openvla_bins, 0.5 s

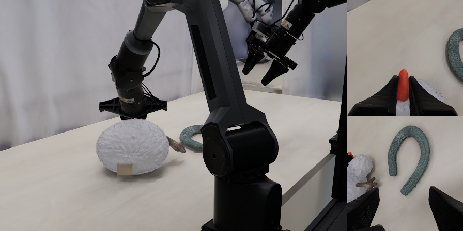R 219 -108 1070, -54 78 32, 80 36 48, 65. L -97 10 1049, 2 47 88, 100 -2 -1, 12. Camera 370, 0 -97 -26

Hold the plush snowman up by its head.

98 168 117 94 186 92 154 128 123 124 110 129 128 128
